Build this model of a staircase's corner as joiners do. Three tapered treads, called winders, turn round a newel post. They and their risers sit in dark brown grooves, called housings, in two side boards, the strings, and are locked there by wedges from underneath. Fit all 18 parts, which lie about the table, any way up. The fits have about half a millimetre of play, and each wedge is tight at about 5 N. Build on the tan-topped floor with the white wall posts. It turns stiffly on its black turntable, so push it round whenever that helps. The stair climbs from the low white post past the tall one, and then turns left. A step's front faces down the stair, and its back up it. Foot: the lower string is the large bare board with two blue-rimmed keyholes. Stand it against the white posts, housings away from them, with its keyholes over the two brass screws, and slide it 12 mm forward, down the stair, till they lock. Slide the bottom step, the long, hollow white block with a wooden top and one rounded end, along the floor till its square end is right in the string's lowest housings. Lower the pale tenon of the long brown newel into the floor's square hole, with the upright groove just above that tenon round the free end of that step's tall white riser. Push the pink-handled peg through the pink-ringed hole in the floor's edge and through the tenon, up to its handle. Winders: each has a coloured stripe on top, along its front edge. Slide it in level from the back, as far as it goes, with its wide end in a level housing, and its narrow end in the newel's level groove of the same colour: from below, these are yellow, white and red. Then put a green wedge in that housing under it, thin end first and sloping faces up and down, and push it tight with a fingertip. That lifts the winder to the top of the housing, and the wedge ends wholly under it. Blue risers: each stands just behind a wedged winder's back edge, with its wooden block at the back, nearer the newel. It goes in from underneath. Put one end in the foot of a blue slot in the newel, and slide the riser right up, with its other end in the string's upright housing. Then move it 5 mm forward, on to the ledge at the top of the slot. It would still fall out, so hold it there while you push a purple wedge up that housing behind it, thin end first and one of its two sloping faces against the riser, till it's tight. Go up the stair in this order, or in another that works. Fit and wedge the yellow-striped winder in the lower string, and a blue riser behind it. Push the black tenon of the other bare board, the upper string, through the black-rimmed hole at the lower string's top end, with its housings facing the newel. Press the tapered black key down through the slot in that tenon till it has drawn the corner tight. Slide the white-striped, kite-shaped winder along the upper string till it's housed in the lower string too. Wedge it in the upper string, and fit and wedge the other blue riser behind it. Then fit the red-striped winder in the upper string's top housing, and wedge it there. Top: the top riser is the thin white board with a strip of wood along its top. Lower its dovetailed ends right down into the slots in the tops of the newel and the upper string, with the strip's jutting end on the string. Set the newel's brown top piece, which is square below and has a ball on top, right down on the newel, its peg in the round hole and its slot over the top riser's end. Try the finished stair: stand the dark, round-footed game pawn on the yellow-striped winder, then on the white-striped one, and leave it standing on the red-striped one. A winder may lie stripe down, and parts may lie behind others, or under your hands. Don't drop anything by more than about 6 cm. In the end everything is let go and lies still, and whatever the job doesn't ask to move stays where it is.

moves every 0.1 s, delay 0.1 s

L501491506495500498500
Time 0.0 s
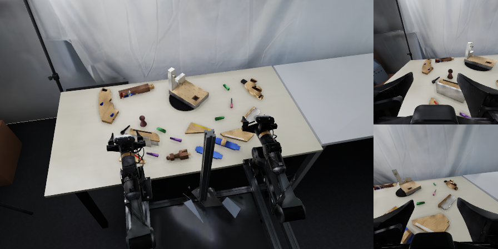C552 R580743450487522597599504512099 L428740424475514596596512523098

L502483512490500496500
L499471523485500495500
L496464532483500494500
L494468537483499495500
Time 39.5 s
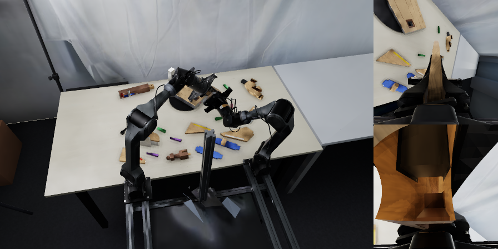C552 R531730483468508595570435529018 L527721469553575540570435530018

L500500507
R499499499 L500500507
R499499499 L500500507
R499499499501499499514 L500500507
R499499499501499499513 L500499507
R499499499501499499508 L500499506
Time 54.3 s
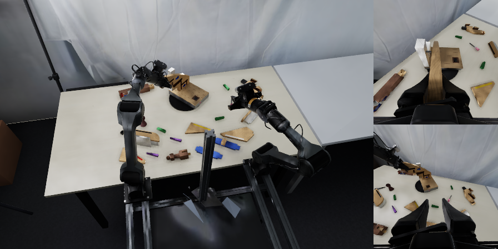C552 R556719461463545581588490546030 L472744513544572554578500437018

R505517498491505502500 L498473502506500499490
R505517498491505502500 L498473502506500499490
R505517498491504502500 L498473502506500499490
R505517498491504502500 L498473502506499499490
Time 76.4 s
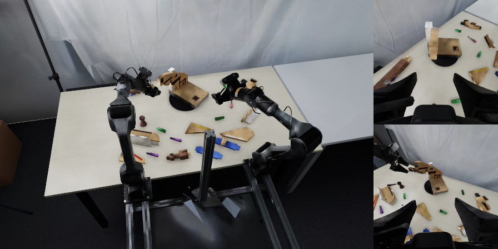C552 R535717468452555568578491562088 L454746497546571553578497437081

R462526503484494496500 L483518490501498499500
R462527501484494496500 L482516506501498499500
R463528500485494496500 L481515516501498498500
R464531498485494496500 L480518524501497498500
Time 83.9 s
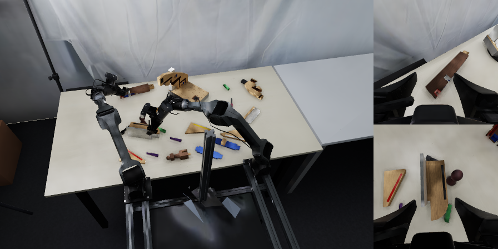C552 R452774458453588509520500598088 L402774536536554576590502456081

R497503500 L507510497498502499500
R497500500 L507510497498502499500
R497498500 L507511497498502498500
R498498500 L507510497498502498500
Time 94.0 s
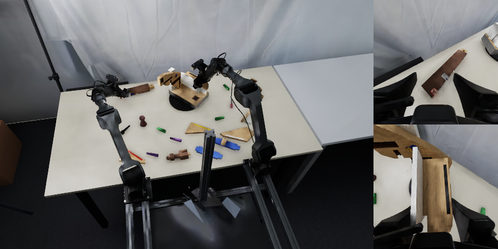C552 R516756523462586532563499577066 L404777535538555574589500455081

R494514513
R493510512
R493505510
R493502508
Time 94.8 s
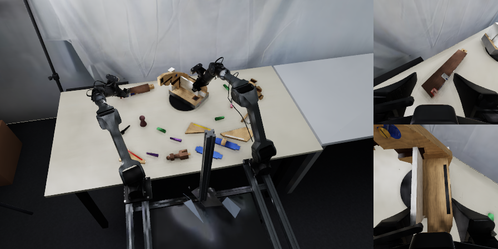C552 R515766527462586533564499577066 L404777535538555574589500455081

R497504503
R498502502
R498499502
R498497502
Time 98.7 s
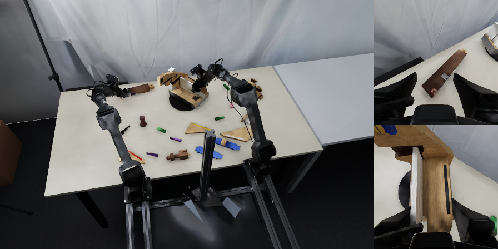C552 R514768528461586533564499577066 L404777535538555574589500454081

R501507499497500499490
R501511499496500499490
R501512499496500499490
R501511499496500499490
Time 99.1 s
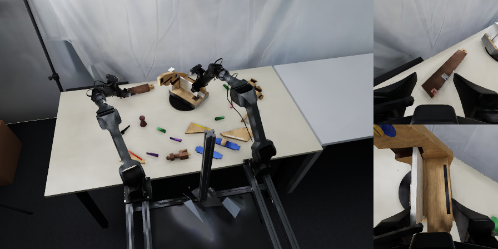C552 R513769528461586532564500577066 L404777535538555574589500454081

R500511499497500499490
R500508499
R500506499
R500504499
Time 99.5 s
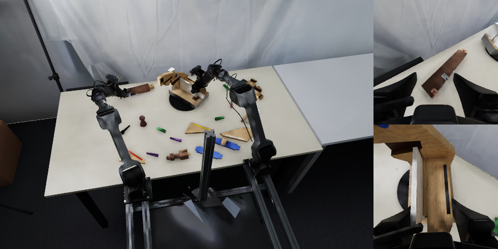C552 R513771528461587531564501577066 L404777535538555574589500454081

R500504498
R500504498
R501504498
R501504498
R501504498
R501504498
R501504498
R500504498
R500503499
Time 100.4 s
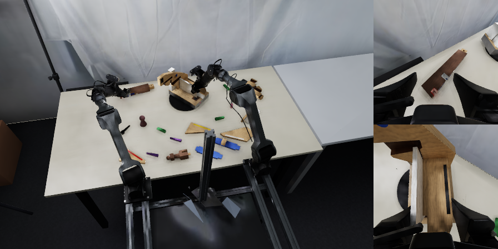C552 R513771528462587530563501577066 L404777535538555574589500454081

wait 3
R500502499
R501504499
R500505499499500499490
R500506500
R497505502
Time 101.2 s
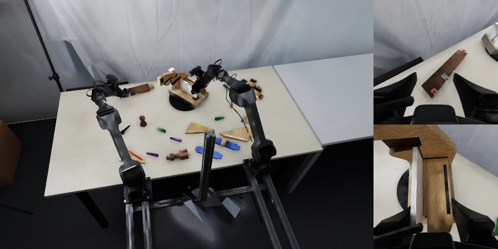C552 R513772528462587530564502577066 L404777535538555574589500454081

R495504503
R496503502500500500490
R495503503
R493502504
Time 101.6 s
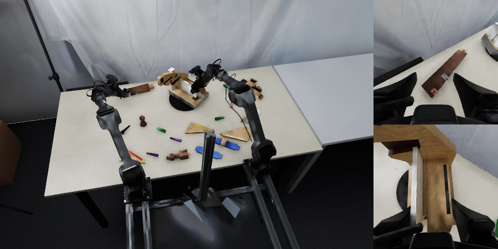C552 R513772529462587530563502577066 L404777535538555574589500454081

R492502504
R493500504501501501490
R493498504
R493497505502501502490
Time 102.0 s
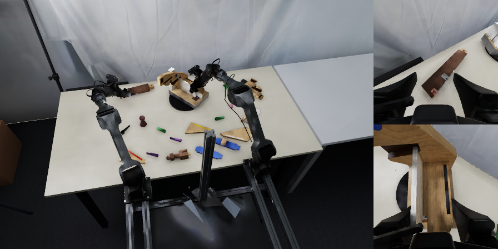C552 R511772530461587530563502577066 L404777535538555574589500454081

R493496505503501502490
R493495505503502502490
R494495505503501502490
R495496504503501502490
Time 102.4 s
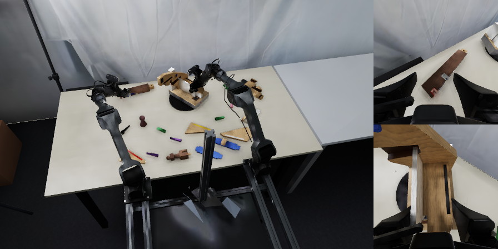C552 R511772530461587530564502577066 L404777535538555574589500454081

R497497502502501501490
R499499501501501500490
R500499500
hold
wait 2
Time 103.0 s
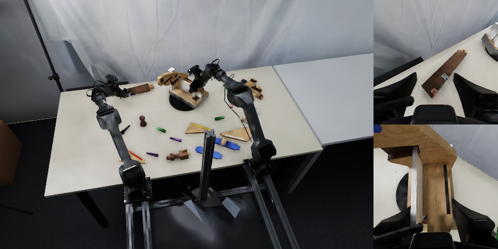C552 R511772530461587530564502577066 L404777535538555574589500454081

hold
hold
hold
hold
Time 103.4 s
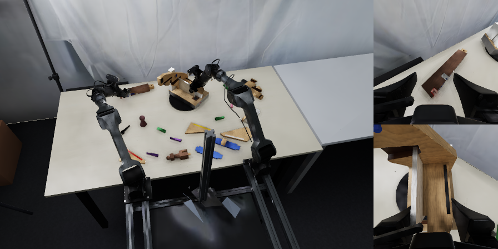C552 R511772530462587531564501577066 L404777535538555574589500454081

hold
R500503499498500500490
R501506498498499499490
R502507497497499499490
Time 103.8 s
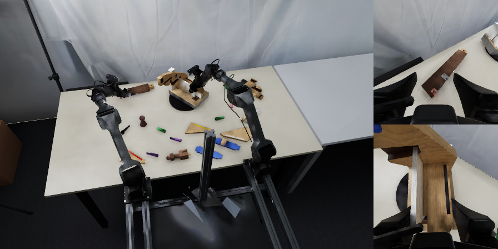C552 R511772530462587531564501576066 L404777535538555574589500454081

R502509496497499498490
R502509496497499498528
R502509497497499498528
R502509497497499498519
R502509496497498498500
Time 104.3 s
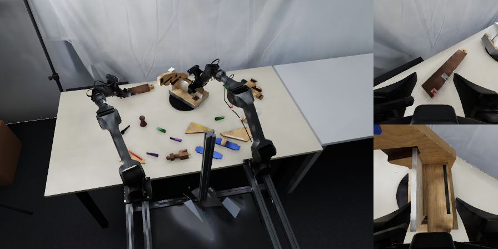C552 R510772530461587531565502576092 L404777535538555574589500454081

R503510496497498498500
R503511496497498497500
R503511495497498497500
R503511495497498498500
R503511495497497497500
R507503492497497497500
R511494489497498497500
R514487487497498498500
R517483487497498498500
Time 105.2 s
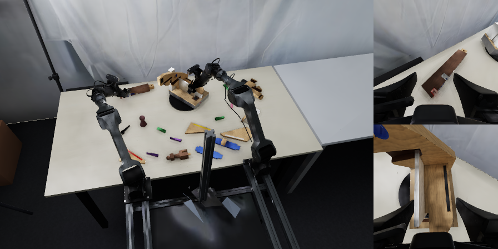C552 R511769529461587531565502576093 L404777535538555574589500454081

R514491490497498497500
R510501492497498497500
R507508494497497497500
R506511495497498497500
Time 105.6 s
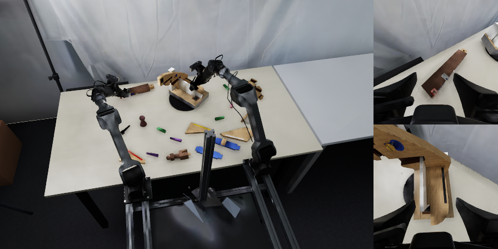C552 R513763528461587531566502575093 L404777535538555574589500454081

R506510495497498497500
R506509496497498497500
R505508496497498498500
R505508496498498498500
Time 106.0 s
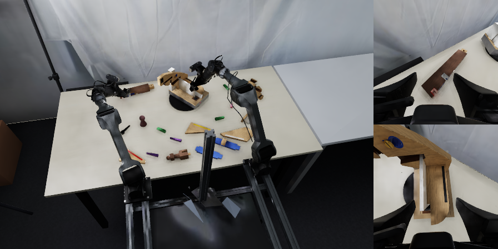C552 R514764527461587531566502575093 L404777535538555574589500454081

R505508496498498498500
R505508497498498498500
R504507498498498498500
R504507498498498498500
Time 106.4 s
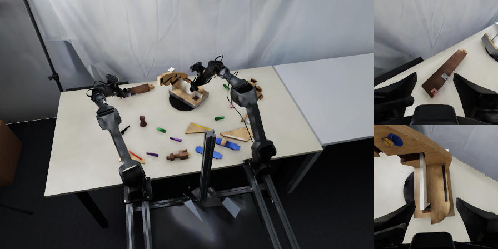C552 R514764527462587530566503575093 L404777535538555574589500454081

R504507498498498498500
R504507498498498498500
R504507498498498498500
R504506499498498498500
R503506499
R502505499
R501504499
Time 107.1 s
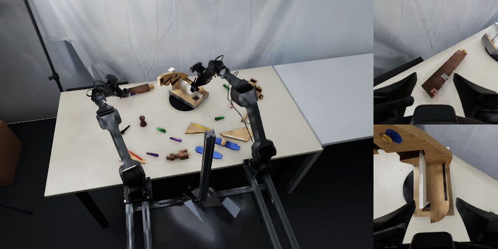C552 R514764526462588529565503576093 L404777535538555574589500454081

R501504499
R501504499
R501504499
R501504500
R501504500
R501503500
hold
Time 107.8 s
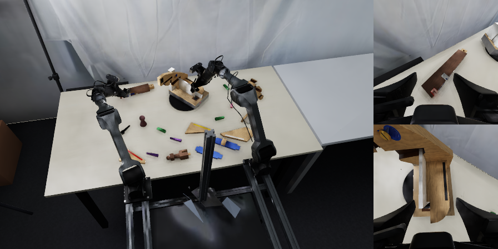C552 R515765526462588528564503577093 L404777535538555574589500454081

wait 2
L501508500
L502516500
L501524501
L500530502
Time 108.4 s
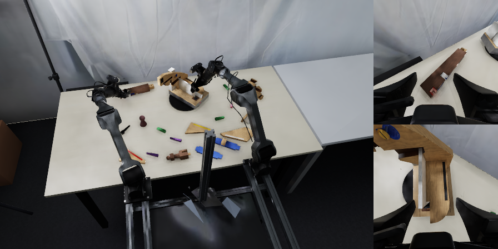C552 R515765526462588528564503577093 L405780534540554574588499453081

L499526502
L497519502
L499510501
L500504500
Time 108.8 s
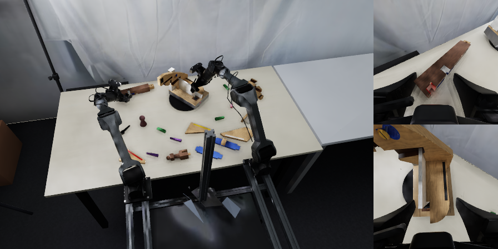C552 R515765526462588528564503577093 L405787534540555574588499453081

L503502495499499502496
L505499492499499503500
L507497489498499503493
L508496487498499503495
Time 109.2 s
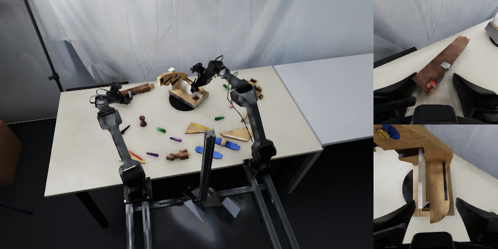C552 R515765526462588528564503577093 L407789531539557572589498454075

L509497486497500503490
L509497486497500503492
L510497487497500504491
L511497487497499504494
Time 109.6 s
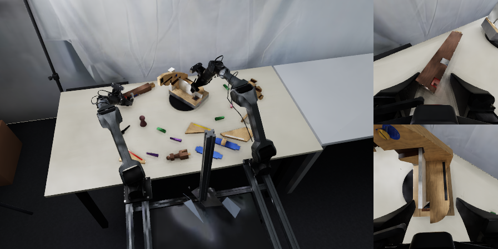C552 R515765526462588528564503577093 L410789526538561569589498454063

L512498488497499504494
L512498488497500503500
L513498489497500503495
L512498490497499503500
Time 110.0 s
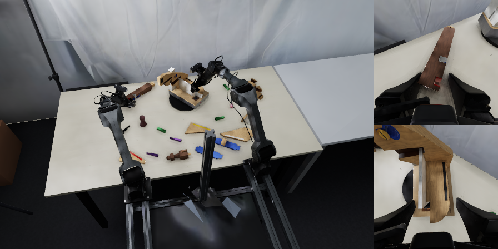C552 R515765526462588528564503577093 L414789521536565567589498454057

L508498493498499503500
L507498495498500503500
L506498495
L507498495498500502500
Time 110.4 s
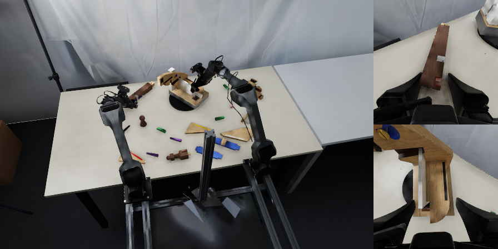C552 R515765526462588528564503577093 L418789519535567565589498454054

L506499495498500503500
L506499496
L506500496
L506500496498499502500
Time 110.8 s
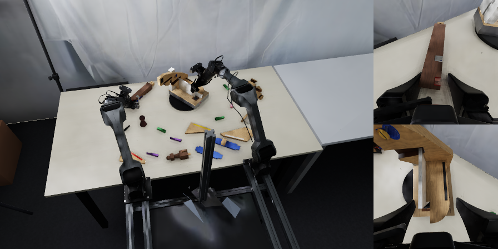C552 R515765526462588528564503577093 L421788517534569564589499454054

L504499497
L501498499
L499498499
L499498500
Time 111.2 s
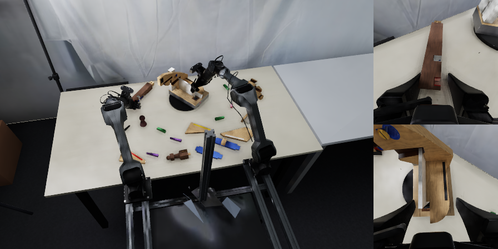C552 R515765526462588528564503577093 L422789517534570563589498454054

L498499500
L498498500
L498498500
L498499500
L498498500
L498498500
L498498500
L498498500
L498498500
L498498500
L498499500
hold
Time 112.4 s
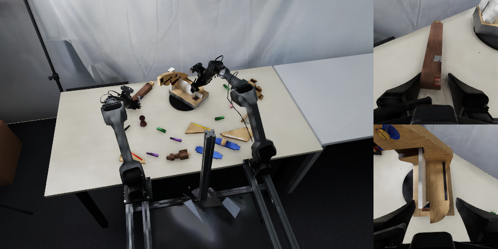C552 R515765526462588528564503577093 L422788516534570563589499454054

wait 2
L500499503504502499500
L502499506507505496500
L502500506508505496500
L502500507508505494500
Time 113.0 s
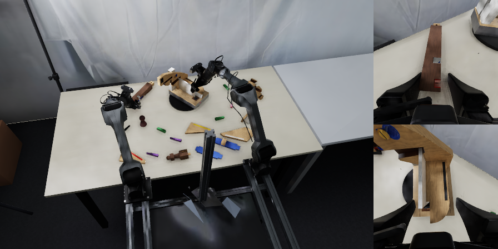C552 R515765526462588528564503577093 L423788517537567565587500451054

L500499509510505494500
L500497509510505494500
L499497507507503496500
L499497505504501497500
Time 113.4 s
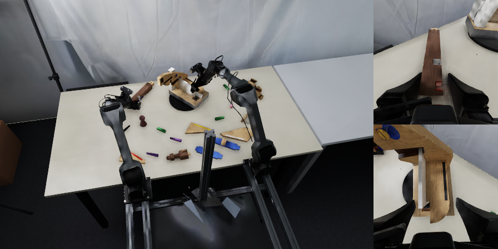C552 R515765526462588528564503577093 L423789519542560568585500447054

L499497503503501498500
L500497503
L500498502
L499498502
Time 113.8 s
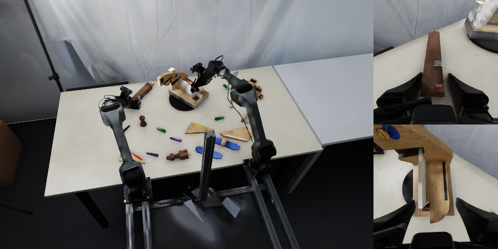C552 R515765526462588528564503577093 L423788520543559569585500447054

L499499502
L499499502
L499499502
L499498502
L499498502
L499499501
hold
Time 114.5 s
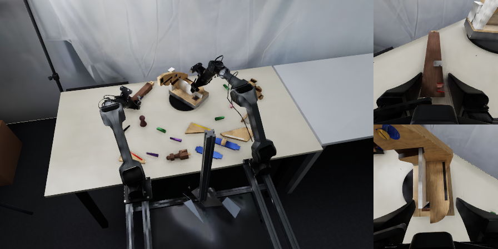C552 R515765526462588528564503577093 L423788520543558569585500447054

L499499502
hold
hold
hold
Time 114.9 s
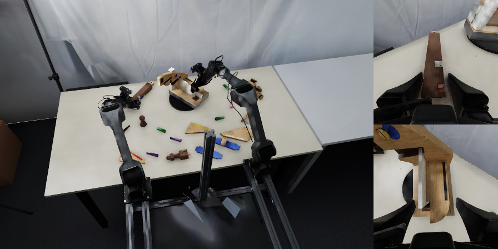C552 R515765526462588528564503577093 L423788520544558569585500447054

hold
L500499500500500500469
L500500500500500500469
L500500500500499500483
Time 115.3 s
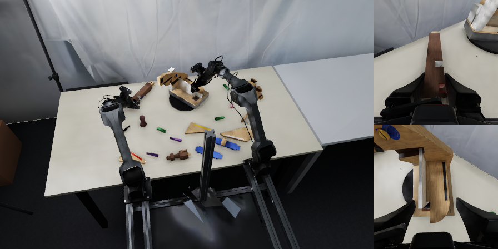C552 R515765526462588528564503577093 L423788520544557569585500447036

L501500500500500500488
L500500500500500500488
L500500500500500500488
R505489496 L500484499501500500490
R510479492 L499469499502500499490
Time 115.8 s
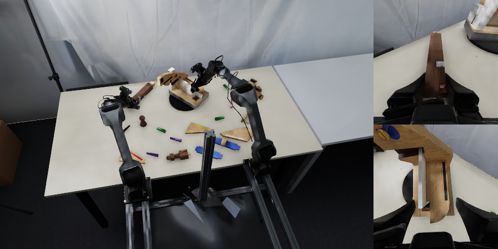C552 R515765526463588528564503577093 L423788520544557569585500447036

R509470480500497501461 L491457488
R505465470502494503461 L483449478
R498473462503492505476 L481453470
R491481457504491506495 L482462466
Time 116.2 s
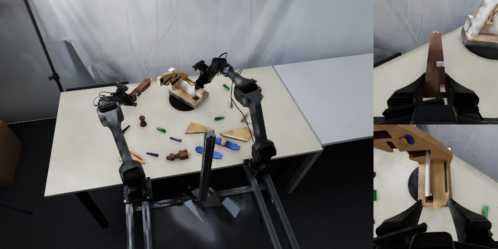C552 R518756518460588527560503580055 L418775515544556571585500447036

R487487459505491507500 L486469466
R488491459506492507500 L500476471498503502490
R491493458506492507500 L513479475497506504490
R494494459506493506500 L521481479497508504490
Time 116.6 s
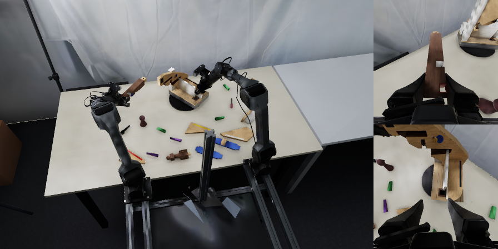C552 R516753504452584526552503586055 L414767506543558569584501446036

R497497459507494505500 L533485481496511505490
R500499459507495504500 L541487484495512507490
R501500461507496504500 L544490486495513507490
R493501468509496503500 L545490484495513508490
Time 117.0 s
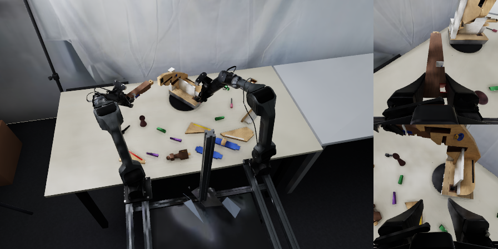C552 R516753490448581528545499589055 L425763501548564561576504436036

R486501473511495503500 L543490482495513510490
R483501479511496503500 L538491482496511509490
R476501482513495502500 L537491481496511510490
R470501484515494502500 L537491479496512511490
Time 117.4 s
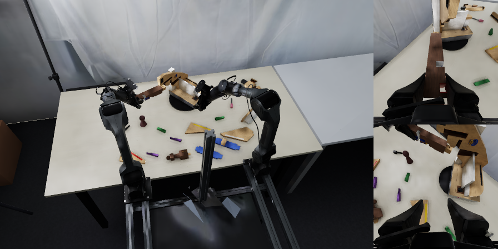C552 R511754482444576533539489591055 L438761496549571550565508425036

R472500487514495501500 L531492482497510511490
R473500484515495500500 L530491480498511512490
R473501481516495500500 L531490477498511513490
R478501484513496500500 L525491480499509511490
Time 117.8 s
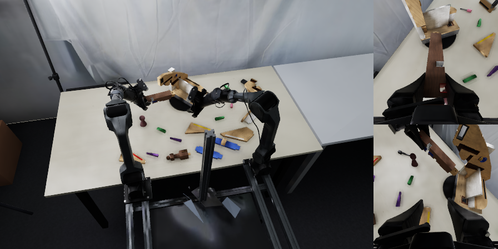C552 R502755477442571539532475592055 L447759491547578542554512417036

R482502482515497498500 L526490478500509513490
R483504479516497497500 L527488476500511514490
R489504484513499497500 L520490481501508512490
R493503485512499496500 L519488480502508513490
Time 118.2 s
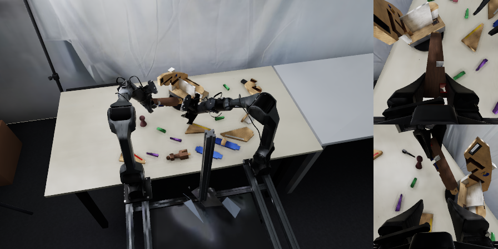C552 R494757470440564548524458587055 L458756483540585534538519409036

R497505486512499495500 L520487477503510515490
R500505489508500496500 L521484473505511518490
R502503494504501498500 L521481472507512519490
R503501499 L518479473509512518490
